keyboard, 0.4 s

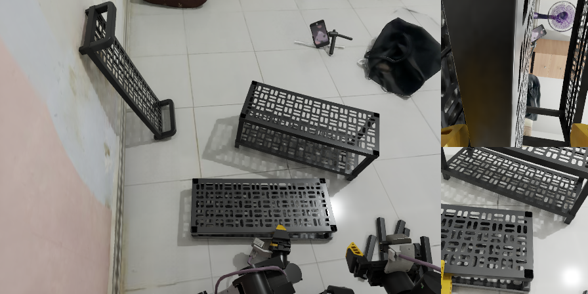R 418 695 150, 0 46 89, 99 -13 7, 94. L 267 1024 268, 13 13 98, -6 -99 14, 58. Camera 1100, 4 85 52, 100 -5 0

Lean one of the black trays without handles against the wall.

L> r2 w12 x2
